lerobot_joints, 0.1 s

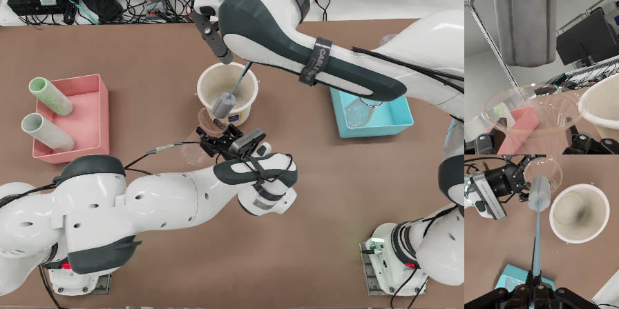R joints 41 16 19 -66 -18 79 -63, 401 -59 496, 15 -18 -97, 86 50 4, 2. L joints -88 46 10 -92 59 73 -113, 351 85 228, 73 69 0, 61 -65 -46, 71. Camera -62 -14 1057, 35 2 -94, 0 -100 -2
{"right_j1.pos": 40.8, "right_j2.pos": 16.1, "right_j3.pos": 18.6, "right_j4.pos": -66.4, "right_j5.pos": -17.9, "right_j6.pos": 78.9, "right_j7.pos": -63.2, "right_grip.pos": 2, "left_j1.pos": -88.2, "left_j2.pos": 46.1, "left_j3.pos": 10.4, "left_j4.pos": -92.1, "left_j5.pos": 59.4, "left_j6.pos": 72.6, "left_j7.pos": -113.2, "left_grip.pos": 82}

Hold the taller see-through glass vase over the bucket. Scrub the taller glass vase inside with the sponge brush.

{"right_j1.pos": 40.9, "right_j2.pos": 13.9, "right_j3.pos": 18.5, "right_j4.pos": -69.7, "right_j5.pos": -19.9, "right_j6.pos": 81.2, "right_j7.pos": -63.1, "right_grip.pos": 0, "left_j1.pos": -88.6, "left_j2.pos": 45.7, "left_j3.pos": 10.6, "left_j4.pos": -92.2, "left_j5.pos": 61.9, "left_j6.pos": 72.5, "left_j7.pos": -112.8, "left_grip.pos": 35}
